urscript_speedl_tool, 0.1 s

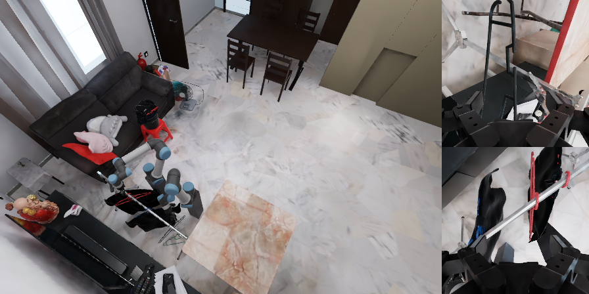R -936 2052 765, 0 100 -1, -36 1 93, 85. L -486 2362 558, 45 60 -65, 63 -74 -25, 85. Camera 3115, 0 85 52, 100 0 0

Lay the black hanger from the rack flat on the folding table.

speedl(in_tool([0.000, 0.000, 0.000, 0.00, 0.00, 0.00]), a=5) # right
rq_move(0) # right
speedl(in_tool([0.001, -0.001, 0.023, -0.04, -0.05, 0.01]), a=5) # left
rq_move(0) # left
